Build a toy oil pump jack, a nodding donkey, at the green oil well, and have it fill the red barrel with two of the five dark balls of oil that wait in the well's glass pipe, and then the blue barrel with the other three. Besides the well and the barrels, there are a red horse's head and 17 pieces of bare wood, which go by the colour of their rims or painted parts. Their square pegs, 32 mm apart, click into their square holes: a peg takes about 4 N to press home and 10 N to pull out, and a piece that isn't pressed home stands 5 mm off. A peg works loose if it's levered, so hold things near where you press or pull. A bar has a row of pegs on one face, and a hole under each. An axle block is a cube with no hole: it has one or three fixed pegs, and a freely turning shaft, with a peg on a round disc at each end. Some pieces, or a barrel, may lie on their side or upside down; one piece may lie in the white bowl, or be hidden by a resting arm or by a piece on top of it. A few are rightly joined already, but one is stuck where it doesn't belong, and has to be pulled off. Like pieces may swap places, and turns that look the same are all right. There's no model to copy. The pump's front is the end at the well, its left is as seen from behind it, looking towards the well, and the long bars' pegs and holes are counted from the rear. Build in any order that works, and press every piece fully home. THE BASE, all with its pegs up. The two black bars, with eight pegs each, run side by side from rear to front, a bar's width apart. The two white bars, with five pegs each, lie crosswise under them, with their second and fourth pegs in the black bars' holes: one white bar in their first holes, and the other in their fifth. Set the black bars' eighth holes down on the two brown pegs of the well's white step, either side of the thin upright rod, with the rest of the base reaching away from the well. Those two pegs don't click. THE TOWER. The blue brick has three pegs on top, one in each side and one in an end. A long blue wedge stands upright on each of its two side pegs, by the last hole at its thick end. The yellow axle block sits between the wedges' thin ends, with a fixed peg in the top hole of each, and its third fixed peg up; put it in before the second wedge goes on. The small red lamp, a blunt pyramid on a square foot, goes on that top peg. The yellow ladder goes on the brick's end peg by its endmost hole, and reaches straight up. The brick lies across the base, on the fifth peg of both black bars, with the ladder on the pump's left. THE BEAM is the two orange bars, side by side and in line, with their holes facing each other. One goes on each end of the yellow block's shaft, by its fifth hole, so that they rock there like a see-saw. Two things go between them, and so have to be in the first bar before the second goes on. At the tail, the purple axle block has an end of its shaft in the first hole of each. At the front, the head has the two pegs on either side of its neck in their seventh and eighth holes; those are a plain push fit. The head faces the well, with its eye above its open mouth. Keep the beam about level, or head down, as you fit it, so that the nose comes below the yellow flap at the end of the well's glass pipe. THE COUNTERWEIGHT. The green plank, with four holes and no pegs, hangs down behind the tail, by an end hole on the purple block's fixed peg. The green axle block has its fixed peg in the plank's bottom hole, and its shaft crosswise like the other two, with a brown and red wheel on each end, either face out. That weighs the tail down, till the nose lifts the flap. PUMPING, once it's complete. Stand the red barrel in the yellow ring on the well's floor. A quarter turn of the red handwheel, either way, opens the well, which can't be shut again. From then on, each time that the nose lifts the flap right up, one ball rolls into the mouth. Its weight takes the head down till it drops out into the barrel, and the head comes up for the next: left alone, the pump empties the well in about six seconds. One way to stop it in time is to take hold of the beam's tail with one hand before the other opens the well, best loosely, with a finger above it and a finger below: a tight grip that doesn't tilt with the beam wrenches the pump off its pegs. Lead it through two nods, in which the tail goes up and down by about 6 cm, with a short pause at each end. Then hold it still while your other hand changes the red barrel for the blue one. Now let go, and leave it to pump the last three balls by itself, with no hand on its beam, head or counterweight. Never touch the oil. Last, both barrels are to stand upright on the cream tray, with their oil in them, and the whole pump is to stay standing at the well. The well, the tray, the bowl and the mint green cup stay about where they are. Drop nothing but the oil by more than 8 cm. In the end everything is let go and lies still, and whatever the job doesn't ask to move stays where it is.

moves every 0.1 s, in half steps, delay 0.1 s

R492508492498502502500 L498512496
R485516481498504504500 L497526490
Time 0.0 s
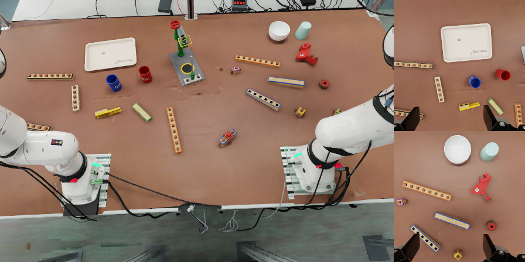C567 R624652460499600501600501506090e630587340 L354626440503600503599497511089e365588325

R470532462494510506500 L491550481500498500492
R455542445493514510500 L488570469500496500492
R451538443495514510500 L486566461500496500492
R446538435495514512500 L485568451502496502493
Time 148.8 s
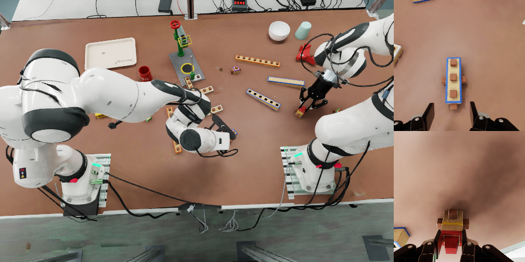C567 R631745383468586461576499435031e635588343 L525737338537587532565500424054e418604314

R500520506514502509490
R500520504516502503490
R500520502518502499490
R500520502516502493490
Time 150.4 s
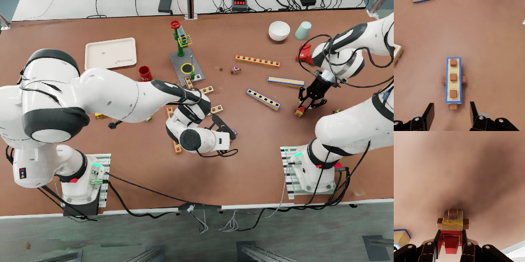C567 R630745383471588461576496435031e634588342 L525737338537587532565500424054e418604314

R506522500508500504490
R504526500506502504490
R504532500506502504490
R504536500506502502490
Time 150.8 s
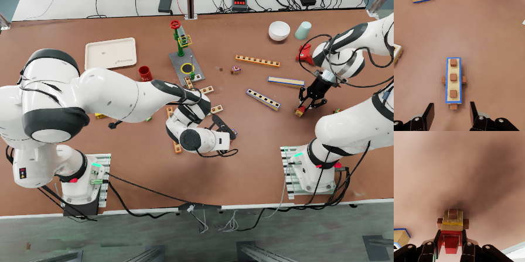C567 R630745383471587461576497436031e635588343 L525737338537587532565500424054e418604314

R504542500506502502490
R504546502506502502490
R504552502506502502490
R504556502
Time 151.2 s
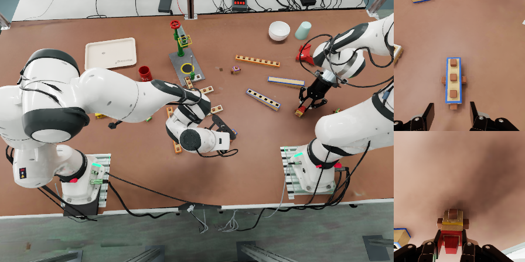C567 R630745383470587462576498435031e635588343 L525737338537587532565500424054e418604314

R504562502
R504562502
R502560502
R502560502
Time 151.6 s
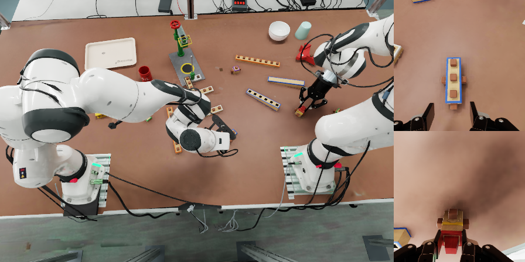C567 R631745383469587462576499435031e635588342 L525737338537587532565500424054e418604314

R502560502
R502554502
R502546502
R502534502
R502520502
R502506502
R502494502
R502494502
R502494502
R502494502
R502494502
R502494502
R502494500
R502496498
R502498494
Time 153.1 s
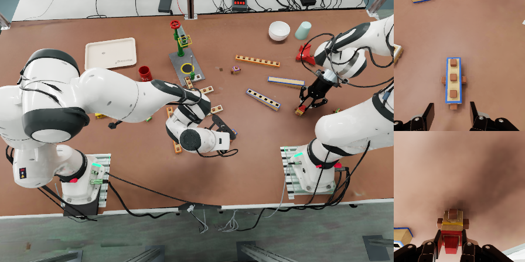C567 R631744384469588463576500435031e635588341 L525737338537587532565500424054e418604314

R502502494
R502502494
hold
hold
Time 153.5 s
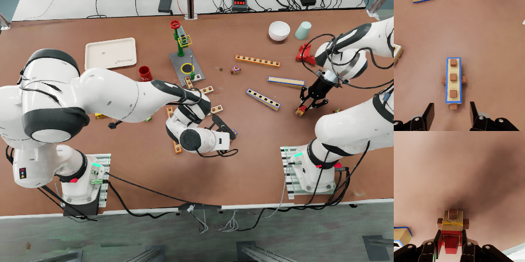C567 R631744383469588464576500435031e635588340 L525737338537587532565500424054e418604314

hold
hold
R500500502500500500514
R500500502500500500512
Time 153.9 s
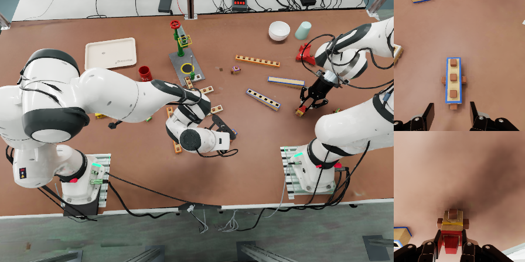C567 R631744383469588464576500435031e635588340 L525737338537587532565500424054e418604314

R500500502500500500512
R500500502500500500508
hold
hold
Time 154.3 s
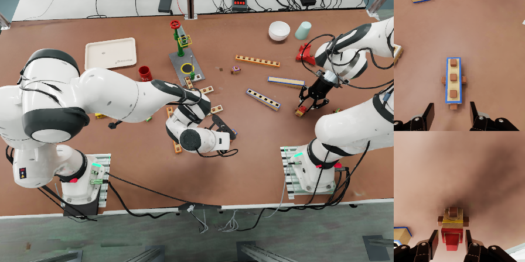C567 R631744384469588464576500435043e635588340 L525737338537587532565500424054e418604314

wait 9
R502494502
R504486504 L500500502
R509470511
R515454515
R519434517
R521426517
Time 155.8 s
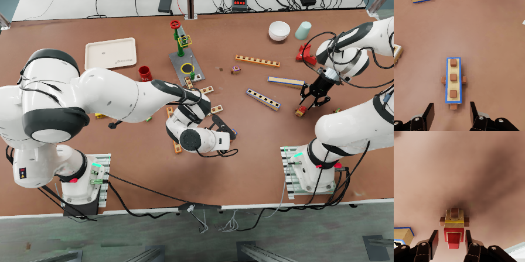C567 R632741386470589464576500435043e635587338 L525737338537587532565500424054e418604314

R517436511
R514444505
R508452498
R506458496
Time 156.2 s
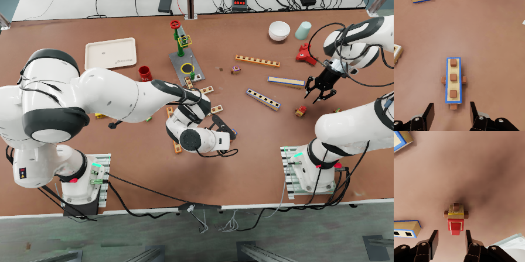C567 R635732389470589465576500435043e635586331 L525737338537587532565500424054e418604314

R506462496
R506466496
R504470494
R504472494
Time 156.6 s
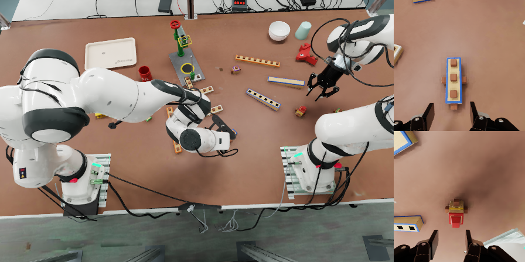C567 R635727390470589465576500435043e635585328 L525737338537587532565500424054e418604314

R504474492
R504472492
R502478492
R502482492
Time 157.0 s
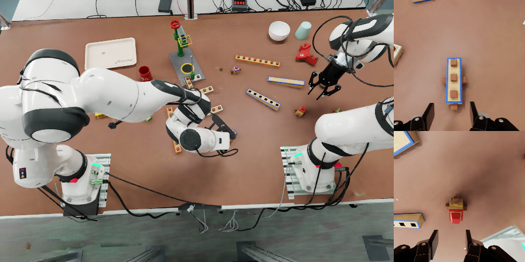C567 R635725390470589465576500435043e634585325 L525737338537587532565500424054e418604314

R502488492
R502492492
R502492492
R502492492
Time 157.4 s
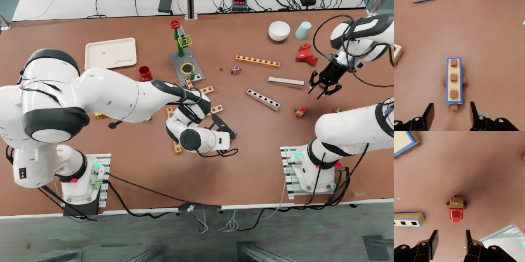C567 R635724390470589465576500435043e634585324 L525737338537587532565500424054e418604314

R502494494
R502494498
hold
hold
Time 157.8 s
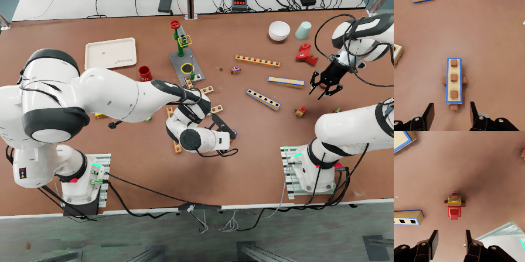C567 R636723389469588464575500434043e635585324 L525737338537587532565500424054e418604314

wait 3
L504504502
L506510504
L512524509
L517538511
L523550513
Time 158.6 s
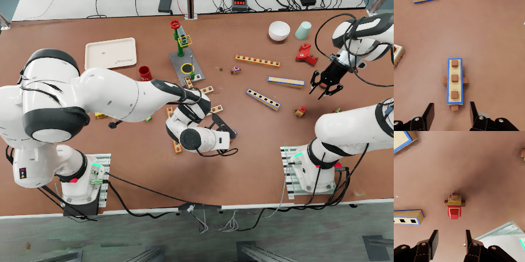C567 R636723389469588464576500435043e635585324 L525738339537587532565500424054e418604315

L527556514
L527552510
L528546508
L524536503
